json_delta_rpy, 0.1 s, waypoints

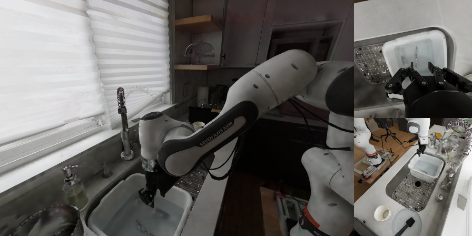R 566 212 61, 0 0 -100, 22 98 0, 50. Camera 328 534 548, 40 -84 -36, -90 -43 0

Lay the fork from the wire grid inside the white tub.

{"done": true}
